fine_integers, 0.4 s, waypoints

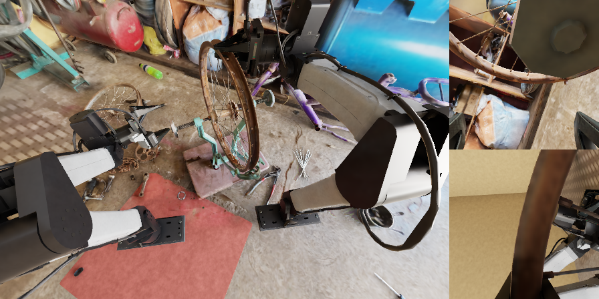R 327 -38 592, 7 100 0, -3 1 -100, 15. L 319 168 390, 54 -83 -8, -37 -16 -91, 85. Camera -60 -3 790, 51 -6 -86, -12 -99 0
32673,-3815,59228,-15646,756,-276,1479,31908,16808,39000,-10580,19593,-20534,8452

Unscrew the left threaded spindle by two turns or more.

32625,-3781,59269,-15646,755,-276,0,24824,15756,38801,-8007,19502,-20426,9222
